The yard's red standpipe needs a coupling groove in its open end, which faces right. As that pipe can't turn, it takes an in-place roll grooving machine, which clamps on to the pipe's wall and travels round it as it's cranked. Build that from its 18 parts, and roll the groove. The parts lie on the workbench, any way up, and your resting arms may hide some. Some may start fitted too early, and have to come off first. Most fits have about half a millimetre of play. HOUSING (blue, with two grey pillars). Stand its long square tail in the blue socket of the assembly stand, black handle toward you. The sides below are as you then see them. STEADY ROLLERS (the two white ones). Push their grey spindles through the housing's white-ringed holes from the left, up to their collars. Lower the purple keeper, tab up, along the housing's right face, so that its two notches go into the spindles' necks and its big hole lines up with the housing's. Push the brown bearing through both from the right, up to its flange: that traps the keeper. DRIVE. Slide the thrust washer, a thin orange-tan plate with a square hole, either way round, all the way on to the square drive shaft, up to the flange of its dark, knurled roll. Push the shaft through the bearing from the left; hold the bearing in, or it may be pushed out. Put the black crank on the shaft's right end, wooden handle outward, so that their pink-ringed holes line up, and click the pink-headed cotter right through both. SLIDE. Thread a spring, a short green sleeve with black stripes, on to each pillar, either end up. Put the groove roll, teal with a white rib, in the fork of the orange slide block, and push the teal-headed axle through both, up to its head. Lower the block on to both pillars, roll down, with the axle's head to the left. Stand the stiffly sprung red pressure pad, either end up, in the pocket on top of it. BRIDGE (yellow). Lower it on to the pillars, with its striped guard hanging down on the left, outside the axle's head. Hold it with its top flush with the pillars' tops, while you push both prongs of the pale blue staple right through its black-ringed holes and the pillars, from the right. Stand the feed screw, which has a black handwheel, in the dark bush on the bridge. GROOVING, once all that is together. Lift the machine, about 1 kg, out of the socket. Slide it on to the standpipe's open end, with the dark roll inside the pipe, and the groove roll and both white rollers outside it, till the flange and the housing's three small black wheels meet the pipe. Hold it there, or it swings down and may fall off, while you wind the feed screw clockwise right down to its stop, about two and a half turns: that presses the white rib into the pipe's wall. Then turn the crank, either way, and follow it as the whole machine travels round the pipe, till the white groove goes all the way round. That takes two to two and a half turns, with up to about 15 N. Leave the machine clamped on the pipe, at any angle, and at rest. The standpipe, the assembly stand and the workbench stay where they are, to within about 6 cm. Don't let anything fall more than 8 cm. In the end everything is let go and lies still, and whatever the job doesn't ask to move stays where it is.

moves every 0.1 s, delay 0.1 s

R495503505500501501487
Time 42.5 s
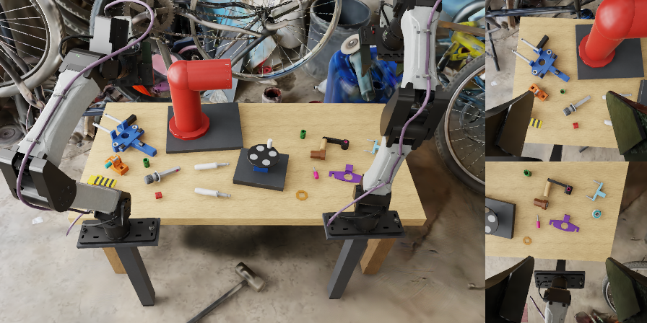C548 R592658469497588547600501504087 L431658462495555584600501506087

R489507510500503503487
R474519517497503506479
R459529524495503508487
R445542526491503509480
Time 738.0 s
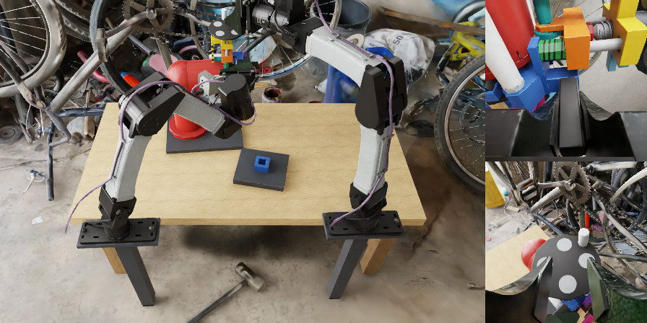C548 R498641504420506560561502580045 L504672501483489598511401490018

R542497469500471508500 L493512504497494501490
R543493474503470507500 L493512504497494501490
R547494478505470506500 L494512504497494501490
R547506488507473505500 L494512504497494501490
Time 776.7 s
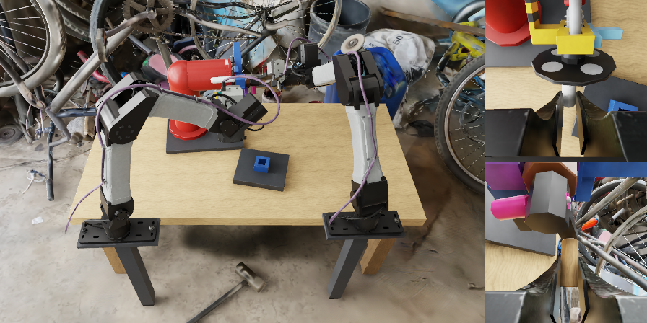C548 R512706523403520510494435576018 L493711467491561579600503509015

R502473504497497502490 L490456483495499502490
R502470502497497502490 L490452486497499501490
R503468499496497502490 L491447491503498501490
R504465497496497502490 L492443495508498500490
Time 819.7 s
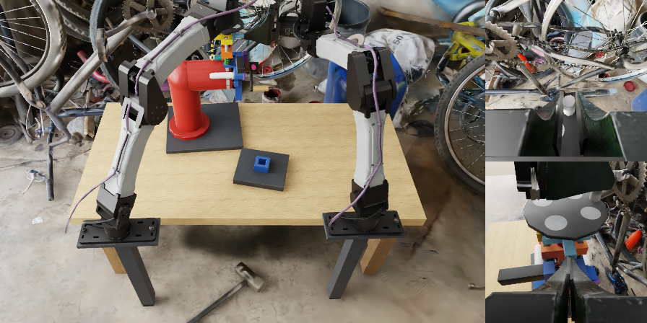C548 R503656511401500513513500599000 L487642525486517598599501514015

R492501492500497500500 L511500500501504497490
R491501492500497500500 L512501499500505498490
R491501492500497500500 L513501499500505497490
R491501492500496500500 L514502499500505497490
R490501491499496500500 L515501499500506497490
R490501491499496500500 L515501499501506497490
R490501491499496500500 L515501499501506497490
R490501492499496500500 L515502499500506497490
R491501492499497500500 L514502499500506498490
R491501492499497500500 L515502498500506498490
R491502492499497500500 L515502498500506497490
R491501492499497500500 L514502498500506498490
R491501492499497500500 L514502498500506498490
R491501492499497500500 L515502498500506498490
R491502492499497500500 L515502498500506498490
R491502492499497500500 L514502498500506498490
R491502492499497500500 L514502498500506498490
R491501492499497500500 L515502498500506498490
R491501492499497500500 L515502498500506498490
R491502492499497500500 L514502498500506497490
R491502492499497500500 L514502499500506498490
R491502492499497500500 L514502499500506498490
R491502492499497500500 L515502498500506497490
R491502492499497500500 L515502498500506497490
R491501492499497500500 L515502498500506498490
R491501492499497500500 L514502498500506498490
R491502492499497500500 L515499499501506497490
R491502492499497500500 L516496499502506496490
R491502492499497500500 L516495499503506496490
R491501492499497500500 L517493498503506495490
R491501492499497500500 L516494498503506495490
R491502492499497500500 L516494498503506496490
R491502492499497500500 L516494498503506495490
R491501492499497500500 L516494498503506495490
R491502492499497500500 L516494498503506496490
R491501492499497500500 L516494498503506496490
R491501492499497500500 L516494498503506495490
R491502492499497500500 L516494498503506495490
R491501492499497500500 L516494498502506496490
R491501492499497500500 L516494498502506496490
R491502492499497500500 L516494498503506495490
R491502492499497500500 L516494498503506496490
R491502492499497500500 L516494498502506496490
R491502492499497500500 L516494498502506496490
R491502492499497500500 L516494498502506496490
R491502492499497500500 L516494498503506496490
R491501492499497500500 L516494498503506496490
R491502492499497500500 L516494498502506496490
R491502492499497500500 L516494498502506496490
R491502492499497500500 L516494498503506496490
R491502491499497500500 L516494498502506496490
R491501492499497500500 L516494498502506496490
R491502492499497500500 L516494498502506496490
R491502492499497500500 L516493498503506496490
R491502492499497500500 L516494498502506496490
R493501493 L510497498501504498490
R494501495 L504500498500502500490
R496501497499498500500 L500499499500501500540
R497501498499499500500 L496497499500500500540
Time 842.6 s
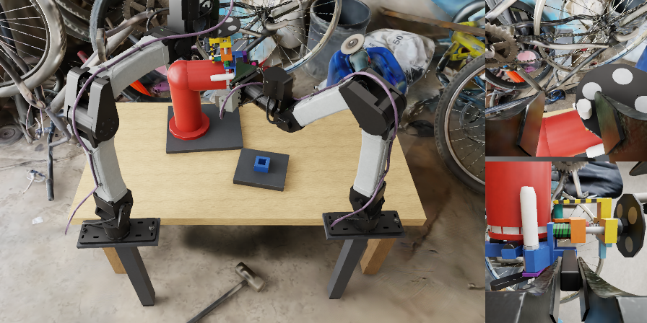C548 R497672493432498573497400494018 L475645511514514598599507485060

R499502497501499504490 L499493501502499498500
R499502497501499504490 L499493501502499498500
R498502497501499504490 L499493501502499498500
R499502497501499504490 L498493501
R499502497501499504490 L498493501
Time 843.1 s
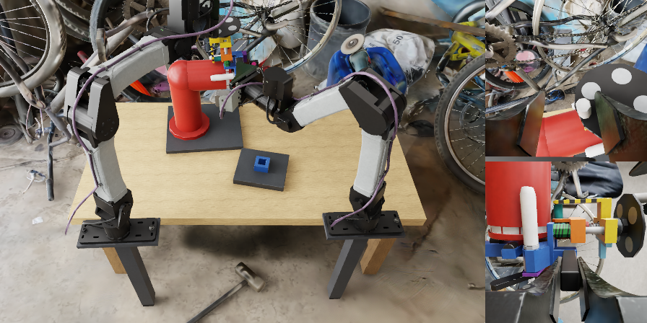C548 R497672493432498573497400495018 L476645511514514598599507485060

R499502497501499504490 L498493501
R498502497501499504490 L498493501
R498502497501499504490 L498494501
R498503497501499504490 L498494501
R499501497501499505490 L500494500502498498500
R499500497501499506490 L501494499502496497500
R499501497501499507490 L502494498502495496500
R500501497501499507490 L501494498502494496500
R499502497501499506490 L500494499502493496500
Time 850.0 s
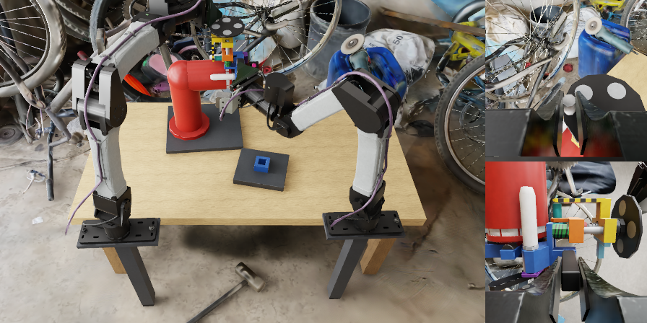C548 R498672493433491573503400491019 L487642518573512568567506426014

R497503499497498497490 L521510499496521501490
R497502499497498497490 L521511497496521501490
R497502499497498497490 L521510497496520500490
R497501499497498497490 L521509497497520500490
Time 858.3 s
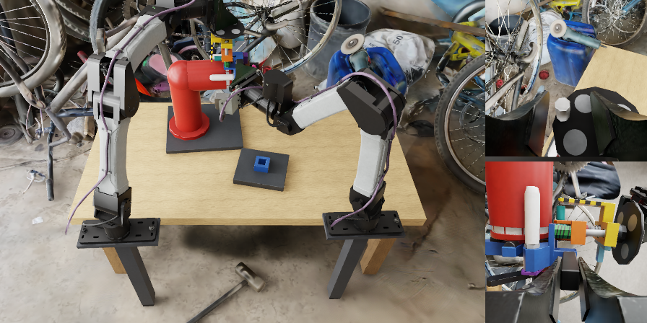C548 R497673492431497573496400492019 L496645519588512547546506412049

L469477486
L461471479500500502500
R500499501498500503490 L453465473
R500499502498500503490 L446460472503499501500
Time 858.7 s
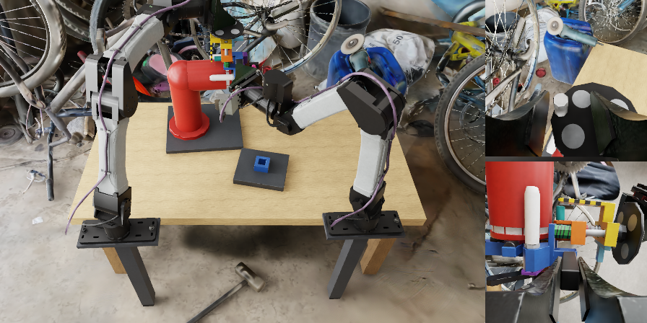C548 R497673492431497573495400492019 L492645516589516544544502410049

R500499502498500503490 L444455472506498500500
R500499502498500504490 L450451475510497499500
R500499502498500504490 L457447478513496498500
R500499502498500504490 L469447481515497498500
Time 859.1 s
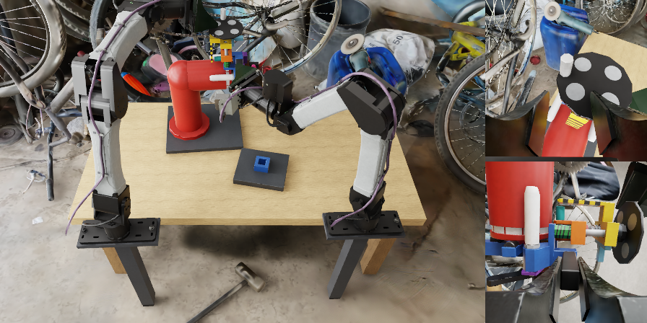C548 R497673492431497572495401491019 L480646512588520544546496411049

R500499502498500504490 L477446484516498498500
R500499502498500504490 L482446486516498498500
R500499502498500504490 L483446487517498498500
R500499502498500504490 L482446487517498498500
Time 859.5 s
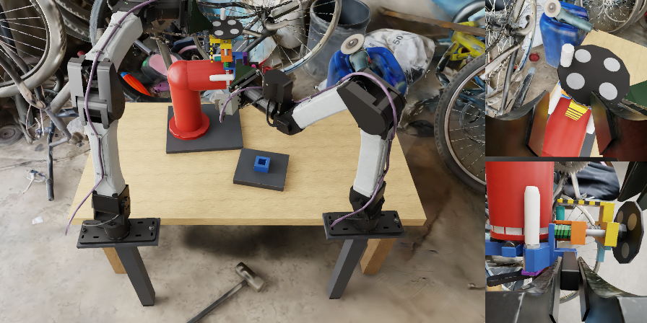C548 R497673492431497572495401491019 L479646511588521544546495411049

R500499502498500504490 L482446487517498498500
R500499502498500504490 L485448487516498498500
R500499502498500504490 L491455488514499499500
R500499502498500504490 L497467492511500499500
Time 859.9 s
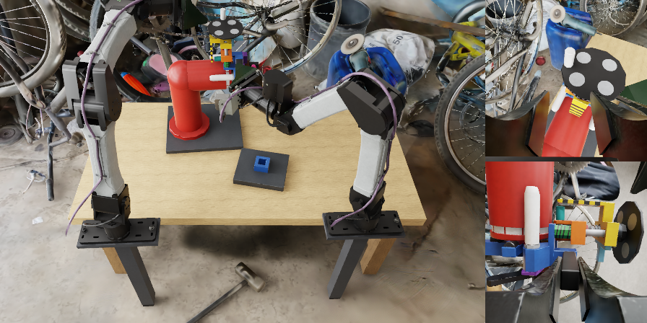C548 R497673492431497572495401491019 L475636508587515547547503412049

R500499502498500504490 L499480498507500499500
R500499502498500504490 L499493502503499499500
R500499502498500504490 L500499503
R500499502498500504490 L500500503
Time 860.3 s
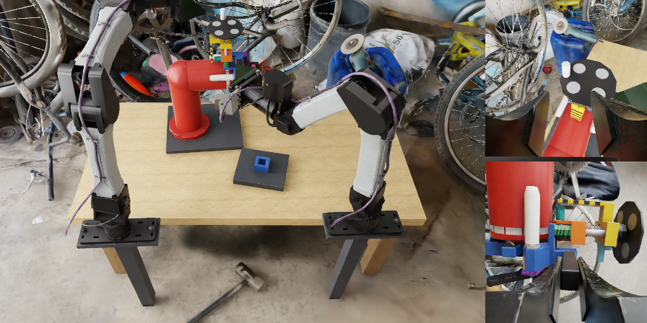C548 R497673492431497572495401491019 L475632507587512547547507412049

R500499502498500504490 L500501503
R500499502498500504490 L499502502
R500499502498500504490 L499503502
R500499502498500504490 L500503502
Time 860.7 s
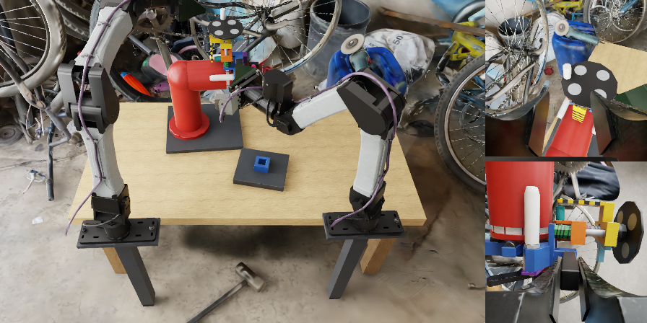C548 R497673492431497572495401491019 L475631508587512547547508412049

R500499502498500504490 L499503502
R500499502498500504490 L499504502
R500499502498500504490 L499504502
R500499502498500504490 L499504501
R500502502495499503490 L500504501
R499505503493499502490 L500503501
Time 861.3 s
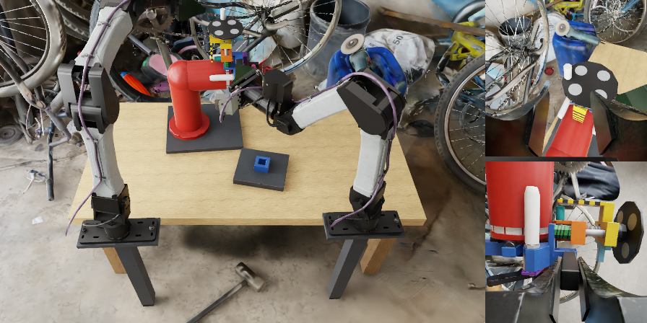C548 R497673492431498572494400492019 L475631508587512548547508412049

R499505504491498502490 L500503501
R500505505490497502490 L500503500
R500504506490497502490 L500503500
R501504506490496503490 L500502500
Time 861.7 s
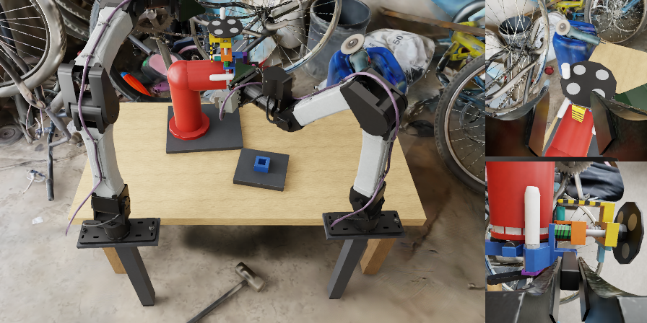C548 R497672493431502572494400497019 L475632508587512548548507412049

R501500506492497504490
R502497506494497505490
R502497505496498505490
R501498504496499505490
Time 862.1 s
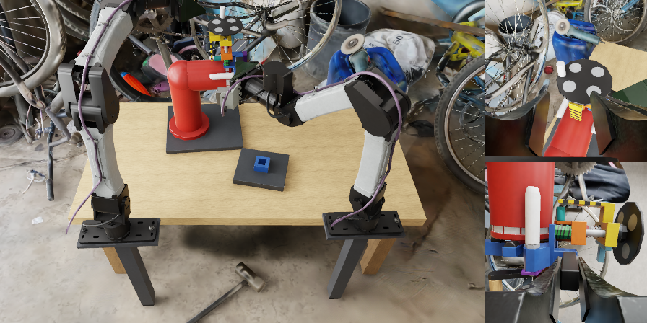C548 R497672494429504571494400500019 L475632508587512548548507412049

R501498503497499505490
R501498503497499505490
R501498503497499505490
R501498503497499505490
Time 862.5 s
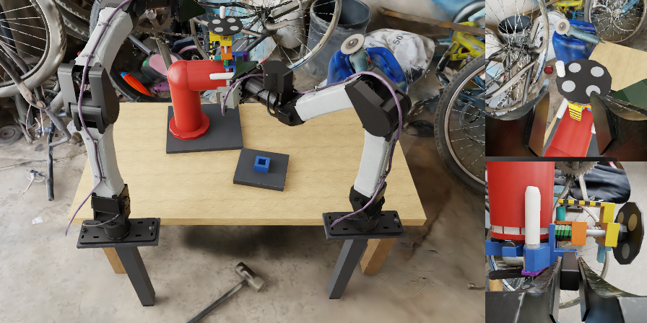C548 R497671494429504571494400500019 L475632508587512548548507412049

R501499503497499505490
R501499503497499505490
R501498503497499505490
R501498503497499505490
R501498503497499505490
R501498503497499505490
R501499503497499505490
R501500502498500503514
R501500501499500501500
R501500501499500502521
R505495505500503505509
R508491507500505507505
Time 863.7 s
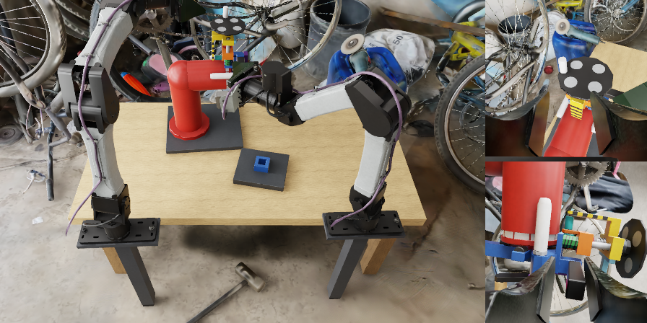C548 R494674492425509566489401501040 L475632508587512548548507412049

R510491509500506507500
R511491509500507507500
R510491509500507507500
R510491508500506507500
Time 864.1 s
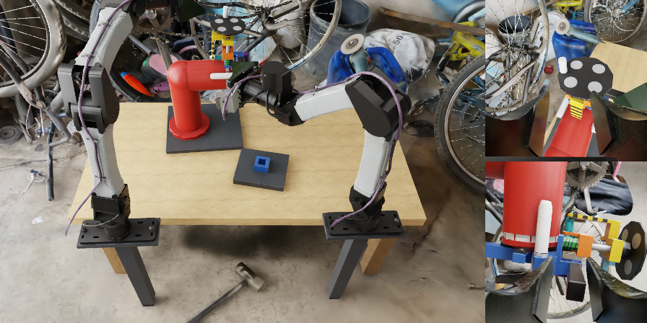C548 R495674492426508566490401502040 L475632508587512548548507412049

R508491507501505506500
R506493506501504504500
R504496503501502502500
R502499502
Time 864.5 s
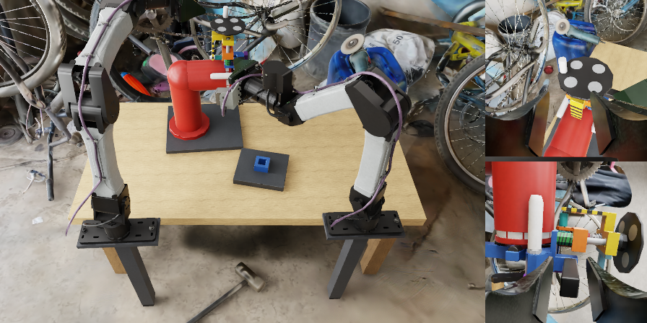C548 R496671493428504569495400501040 L475632508587512548548507412049

hold
hold
R501502501
R501502501
R500502501
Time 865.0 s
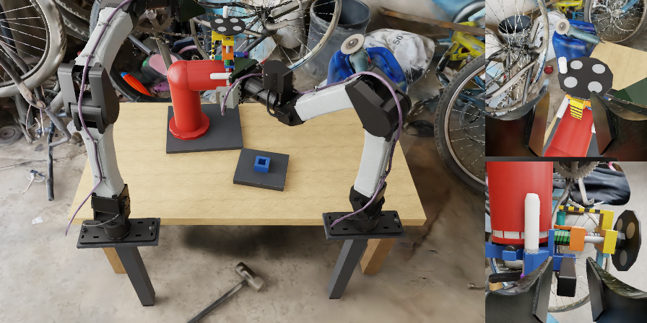C548 R496671494428504570496400501040 L475632508587512548548507412049

R500502500
R499502499
R499502500
R499502500
R499502499
R504502495 L497500495
R508503491 L495500490501501500500
R516504483500500499510 L489500480
R524504476500500499510 L485501470500502500500
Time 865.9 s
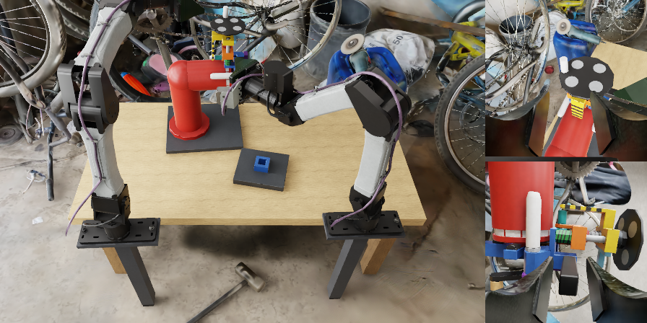C548 R497674493428506570494400502043 L473632507586513549549507413049

R532497468500499500507 L482499463501503500500
R535493465 L481499461501503500500
R542497463500498500500 L484503466501503501500
R545506463498497498500 L487506472
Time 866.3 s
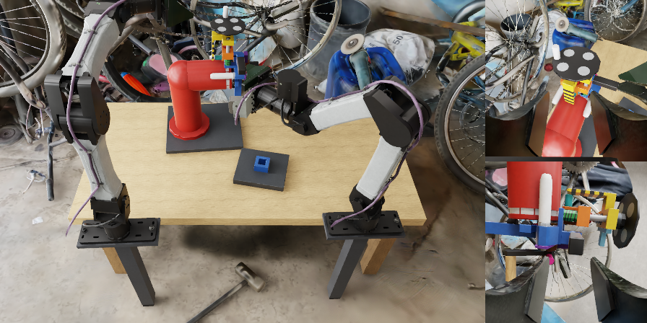C548 R508672483428504570495400501050 L465629496586511550550508414049

R549509468497497497500 L494510483499503501500
R549510472497497497500 L499513490497503501500
R540508481498498498500 L502515495496502501500
R529507487499499498500 L502514496496502501500
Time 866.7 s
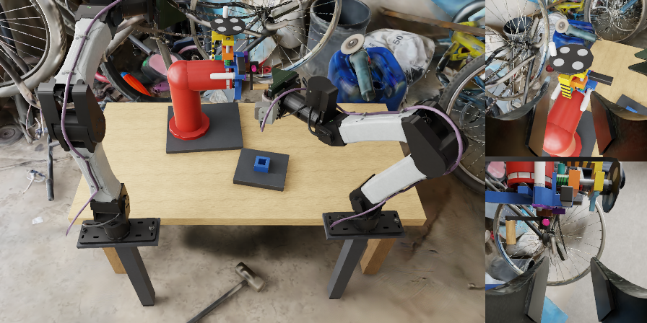C548 R526669476430501571498400499050 L463628493586510550549510413049

R513511491498498497500 L502514496497502501500
R504515492497497497500 L502514496497502501500
R500516492496497496500 L502511496497502500500
R500515493496497497500 L502504496
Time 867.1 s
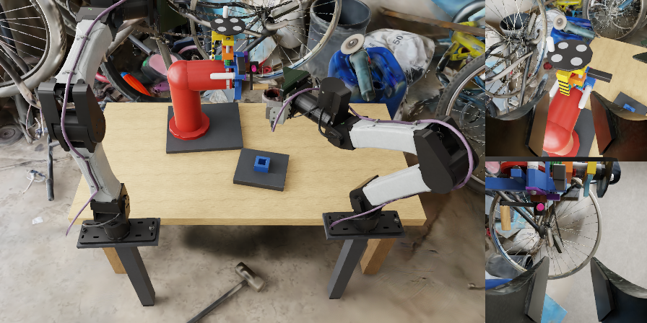C548 R529668475430500571499400498050 L464632493586512549548507413049

R501513494497498497500 L501499496
R501512494497498497500 L501498497
R501510495498498498500 L501499498
R500507497
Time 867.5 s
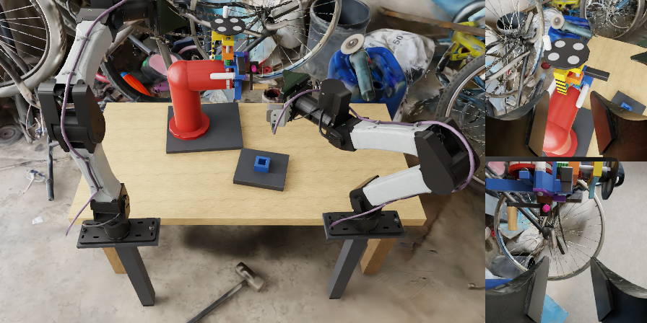C548 R529671474429503570497400500050 L464631492587512548547507412049

R500504498
hold
hold
hold
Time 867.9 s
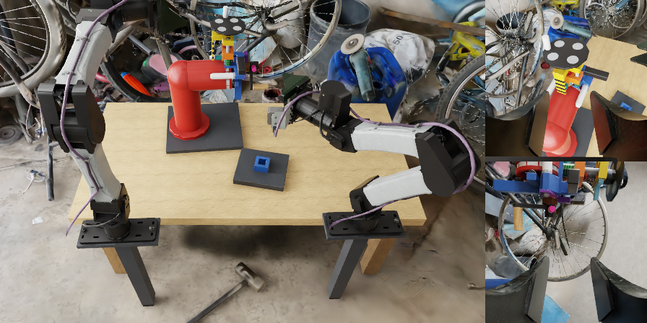C548 R529671474428504570496400501050 L464632492587512548547507412049

hold
hold
hold
hold
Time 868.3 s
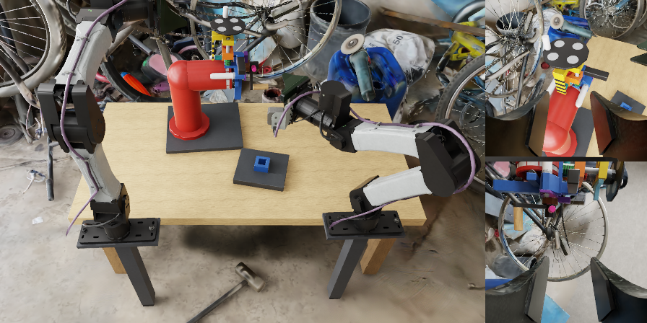C548 R529672474428504570496400501050 L464632492587512548547507412049

hold
hold
hold
hold
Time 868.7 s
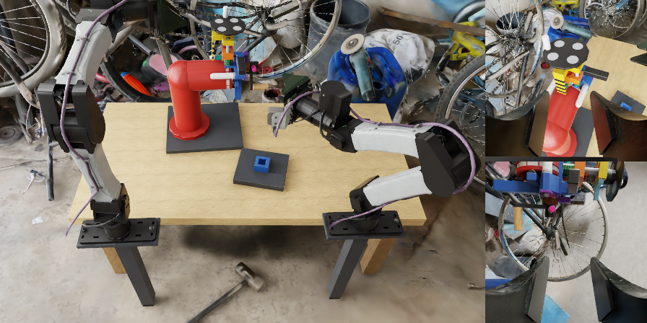C548 R529672474428504570496400501050 L464632492587512548547507412049

hold
hold
hold
hold
